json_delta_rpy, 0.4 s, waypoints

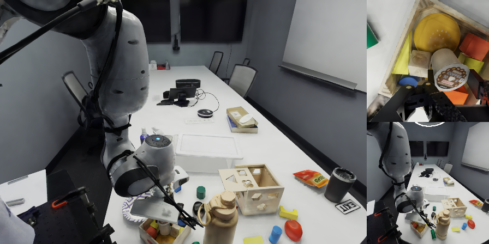R 384 -137 60, 0 1 -100, -54 84 0, 49. Camera 153 -473 664, 62 64 -46, 71 -70 0

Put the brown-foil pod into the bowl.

{"arm": {"position": {"x": -2.8, "y": -0.5, "z": 17.6}, "rotation": {"roll": 0.1, "pitch": 0.0, "yaw": -0.1}, "grip": 0.10}}
